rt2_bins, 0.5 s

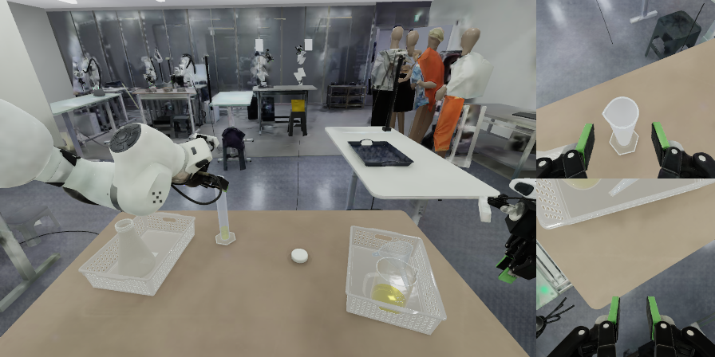R 333 -559 154, 11 13 -98, 84 -54 3, 29. L 612 135 223, 68 -30 -67, -40 -91 0, 62. Camera -74 -36 591, 90 1 -45, 1 -100 -1

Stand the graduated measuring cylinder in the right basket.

0 128 128 128 128 128 128 169 137 124 119 128 128 128 66
